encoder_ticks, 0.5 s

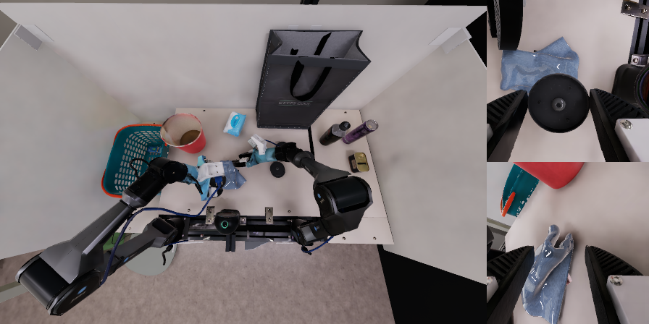R joints 14 111 -55 81 57 -84, 307 2 60, 2 86 -51, 64 -41 -66, 61. L joints -30 76 -54 -23 60 58, 197 82 118, 2 -41 -91, -98 -19 6, 72. Camera 110 -25 690, 28 0 -96, 1 -100 0
2206,3306,1423,2966,2691,1097,61,1712,2915,1438,1789,2736,2710,72

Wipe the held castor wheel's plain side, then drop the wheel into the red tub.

2120,3221,1402,2863,2728,1164,86,1804,2900,1325,1856,2786,2570,55
